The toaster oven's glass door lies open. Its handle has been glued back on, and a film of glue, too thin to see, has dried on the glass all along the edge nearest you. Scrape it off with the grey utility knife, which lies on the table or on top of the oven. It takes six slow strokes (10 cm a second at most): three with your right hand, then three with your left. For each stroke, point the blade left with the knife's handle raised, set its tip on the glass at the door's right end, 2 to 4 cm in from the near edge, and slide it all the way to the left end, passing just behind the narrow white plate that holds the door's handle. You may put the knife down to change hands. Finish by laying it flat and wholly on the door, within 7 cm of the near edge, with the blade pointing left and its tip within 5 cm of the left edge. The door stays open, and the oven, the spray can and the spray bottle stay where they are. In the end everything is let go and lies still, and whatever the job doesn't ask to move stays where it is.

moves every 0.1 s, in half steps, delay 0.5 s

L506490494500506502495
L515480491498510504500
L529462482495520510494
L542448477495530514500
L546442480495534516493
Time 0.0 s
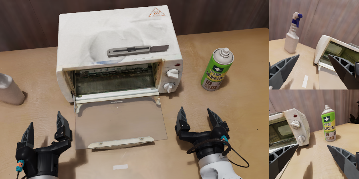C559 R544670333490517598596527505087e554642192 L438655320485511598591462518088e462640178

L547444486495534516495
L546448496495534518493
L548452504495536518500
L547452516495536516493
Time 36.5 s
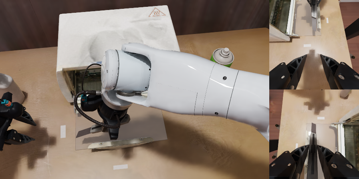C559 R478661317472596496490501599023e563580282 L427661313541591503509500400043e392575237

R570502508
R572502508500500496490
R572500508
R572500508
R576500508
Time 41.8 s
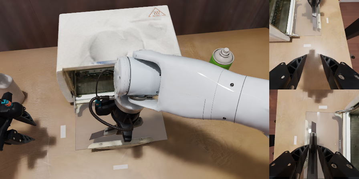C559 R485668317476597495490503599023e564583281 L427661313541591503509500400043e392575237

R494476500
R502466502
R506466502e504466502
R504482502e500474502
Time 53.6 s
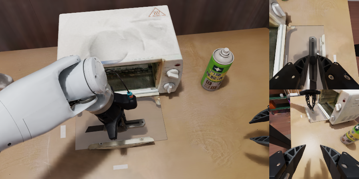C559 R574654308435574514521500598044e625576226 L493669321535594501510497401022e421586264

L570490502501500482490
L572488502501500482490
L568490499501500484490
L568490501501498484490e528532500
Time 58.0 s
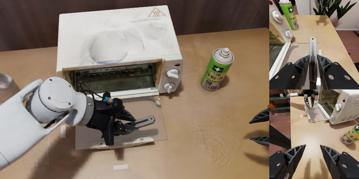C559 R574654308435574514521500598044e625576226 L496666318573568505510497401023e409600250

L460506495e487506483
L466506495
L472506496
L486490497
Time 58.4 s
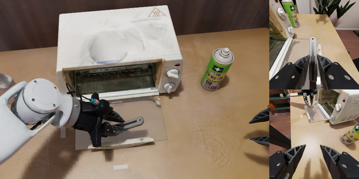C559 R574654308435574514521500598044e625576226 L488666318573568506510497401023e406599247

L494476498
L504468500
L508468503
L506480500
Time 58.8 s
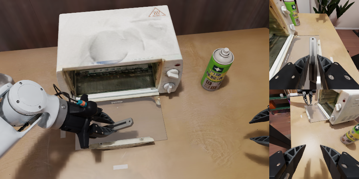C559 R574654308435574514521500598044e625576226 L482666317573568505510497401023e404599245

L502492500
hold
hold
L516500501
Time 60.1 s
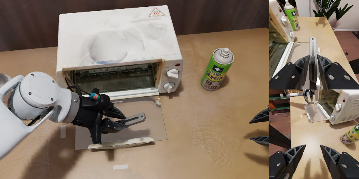C559 R574654308435574514521500598044e625576226 L495659318575566505510497401023e408599249

L576500506e547526518
L572502506500500496490e549526516
L576502504
L574502506500500496490
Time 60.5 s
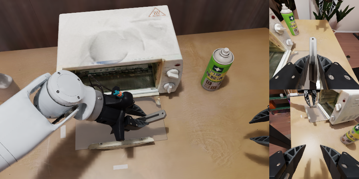C559 R574654308435574514521500598044e625576226 L509659320576565506510497401023e415602253

L574502506
L574502506500500496490
L574502504
L558516505
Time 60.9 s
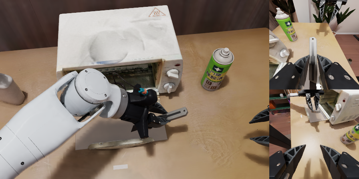C559 R574654308435574514521500598044e625576226 L524659321577563506510497401023e424606257

L546530504500500498490
L522536502
L506538496
L492524497
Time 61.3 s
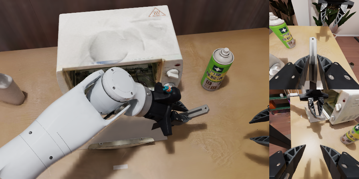C559 R574654308435574514521500598044e625576226 L539658322579561506510497401023e434608261

L484512497
L472506496
L462506495
L460506493
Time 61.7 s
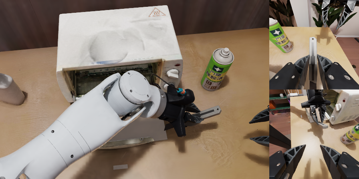C559 R574654308435574514521500598044e625576226 L544664323580560506510497401023e440609262

L460504493
L462504493
L462504493e473510484
L462504493e475510482
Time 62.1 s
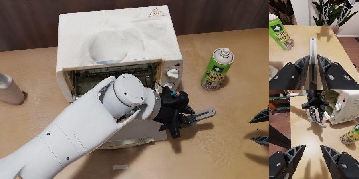C559 R574654308435574514521500598044e625576226 L539665323580560506510497401023e437610260

L462504495
L460504495
L460504495
L462504495
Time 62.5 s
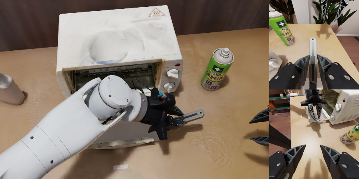C559 R574654308435574514521500598044e625576226 L531665322579560506509497400023e431610258

L462502493
L462502493
L462504495
L462504495
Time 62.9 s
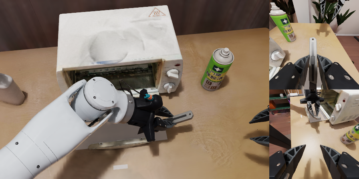C559 R574654308435574514521500598044e625576226 L523665321580560506510497401023e425610255

L462504493
L460502493
L462502493
L462504495
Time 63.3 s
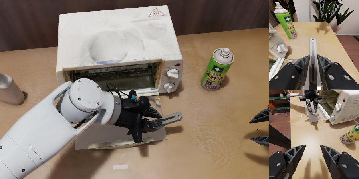C559 R574654308435574514521500598044e625576226 L516665320579560506510497400023e420609253

L462504495
L460504495
L460504495
L462502493
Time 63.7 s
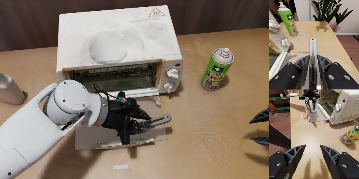C559 R574654308435574514521500598044e625576226 L507665319579560506510497401023e415608250

L462502493
L462504493
L462504495
L460504495
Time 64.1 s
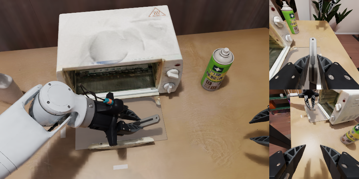C559 R574654308435574514521500598044e625576226 L500665319580560506510497400023e412607248

L460504497e487504483
L460504495e487504483
L460504495
L464506495
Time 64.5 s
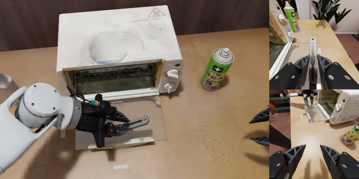C559 R574654308435574514521500598044e625576226 L492665318580560506509497400023e408606245

L472506498
L486490497
L494476500
L504468500
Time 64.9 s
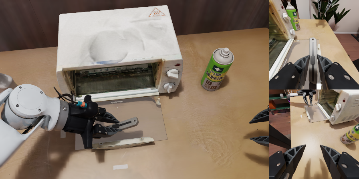C559 R574654308435574514521500598044e625576226 L484665317580560506509497400023e406605242

L508466503
L506480500
L502492502
hold
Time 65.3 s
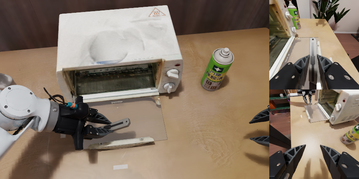C559 R574654308435574514521500598044e625576226 L481664316579560506510497401023e404604241

hold
L516502501
L532500503
L558500505500500498490
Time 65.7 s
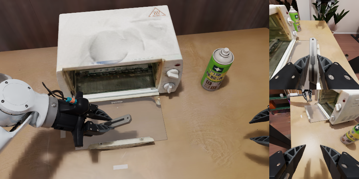C559 R574654308435574514521500598044e625576226 L482659317580560506510497401023e403603241

L572500506
L574500504500500498490
L572500506500500496490
L574500506
L574502504
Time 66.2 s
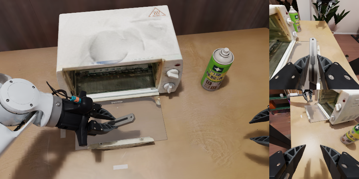C559 R574654308435574514521500598044e625576226 L487659318580560507511497401023e405604243

L574500506502502498490
L574500508
L572502508500500496490e547522518
L574500506e549522516
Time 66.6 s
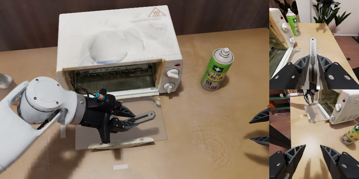C559 R574654308435574514521500598044e625576226 L502659319581558507511496401023e411607247

L574502506
L574500504500500498490
L574502506500500496490
L574500508
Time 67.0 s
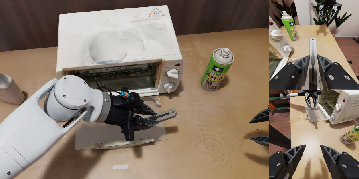C559 R574654308435574514521500598044e625576226 L516659320582557506510497401023e420610252

L574500508
L560514507502500498490
L548530504
L524538500
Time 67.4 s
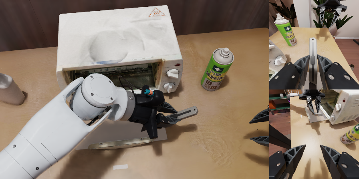C559 R574654308435574514521500598044e625576226 L531659322583555507510496401023e429613255

L510534495
L492522497
L482512497
L470508496
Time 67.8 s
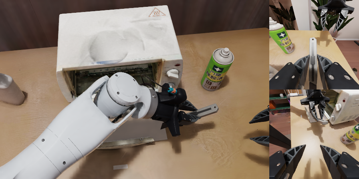C559 R574654308435574514521500598044e625576226 L543661323584554507510497401023e438614258

L462506493
L460504493
L462504493
L462504495
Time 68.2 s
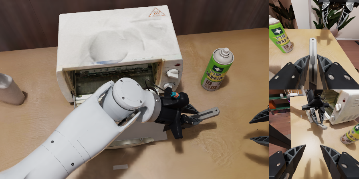C559 R574654308435574514521500598044e625576226 L543664323584554507510497401023e440615258

L462502495
L462502495
L462502493e477508482
L462504493e477508482
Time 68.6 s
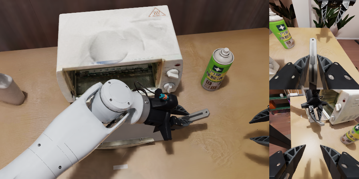C559 R574654308435574514521500598044e625576226 L535665322584554507510497401023e434615256

L462504495
L460504495
L460502493
L462502493
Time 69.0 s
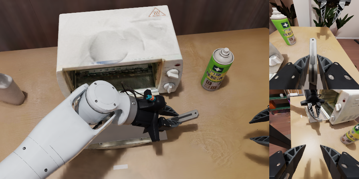C559 R574654308435574514521500598044e625576226 L528665321584554507510497401023e429615254

L462502493
L462504495
L462504495
L462502495
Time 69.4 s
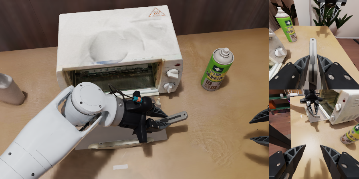C559 R574654308435574514521500598044e625576226 L519665321584554507510497401023e424615251

L460502493
L460504493
L460504493
L462504495
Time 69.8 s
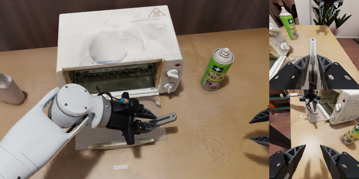C559 R574654308435574514521500598044e625576226 L512665320584554507510497401023e419614248

L462502495
L462502495
L460504495
L460504495
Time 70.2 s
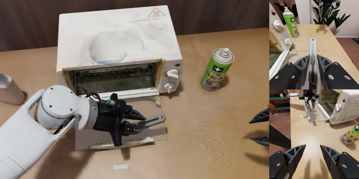C559 R574654308435574514521500598044e625576226 L504665319584554507510497401023e415613246

L460504495
L460504495
L460504495e491504485
L460504495e491504485
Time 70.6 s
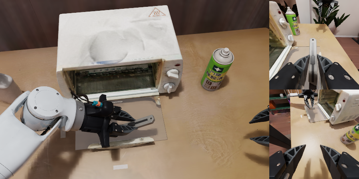C559 R574654308435574514521500598044e625576226 L496665318584554507510497401023e411611243

L460504497
L464506495
L472506496
L486490497
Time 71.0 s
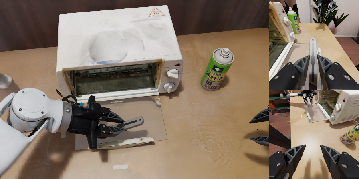C559 R574654308435574514521500598044e625576226 L488665317584554507510497401023e408610241

L494476500
L504468500
L506468502
L506480502
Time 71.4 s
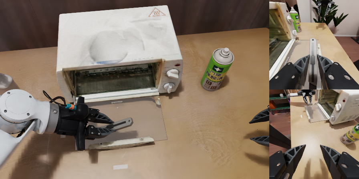C559 R574654308435574514521500598044e625576226 L482665317584554507510497401023e406610239

L502492502
hold
hold
L504506500500500506490
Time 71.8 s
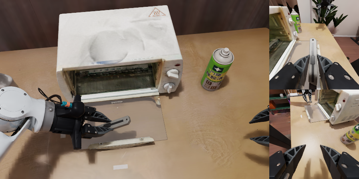C559 R574654308435574514521500598044e625576226 L482660317584554507510497401023e405609239

L510514503499500512490
L518526505498502522490
L526536506498502530490
L527538508497502532490
L523534508498502530490
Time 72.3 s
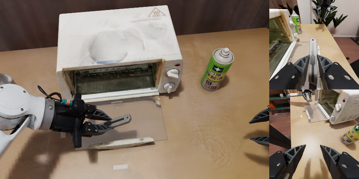C559 R574654308435574514521500598044e625576226 L482660317583555507511497401023e405608239

L516522505500502520490
L510518505501502514490
L506524504499500516490
L510522505499502516490
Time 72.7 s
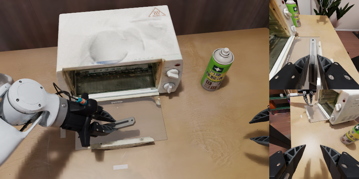C559 R574654308435574514521500598044e625576226 L485667318571570505511496401023e408607243

L506518504499502512490
L504514502499500508490
L502516500499500508490
L502516500501500508490
